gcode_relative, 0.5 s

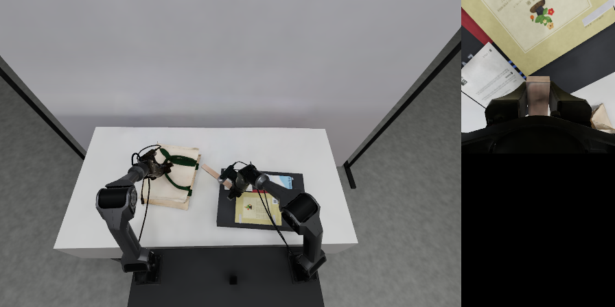R 308 -47 134, 10 13 -99, -77 63 0, 24. L 419 305 109, 41 -9 -91, -35 90 -25, 49. Camera -120 10 1145, 53 -3 -85, -1 -100 3

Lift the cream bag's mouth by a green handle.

T1 G91 G1 X0.0 Y0.0 Z0.0 A0.0 B0.0 C0.0 S0.0
T2 G91 G1 X0.1 Y-0.8 Z0.1 A0.0 B0.0 C0.0 S49.7
